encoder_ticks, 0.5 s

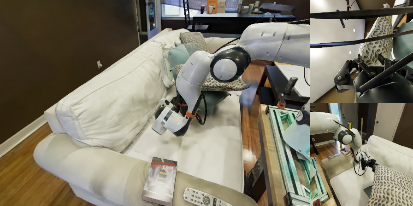R joints -6 87 7 -68 -93 58 65, 509 -290 447, -27 -88 39, -7 -39 -92, 70. Camera 336 594 961, 34 -74 -58, -92 -39 -4
1975,3040,2125,1271,990,2709,2792,70

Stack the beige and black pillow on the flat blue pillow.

1983,3015,2121,1240,998,2693,2783,39
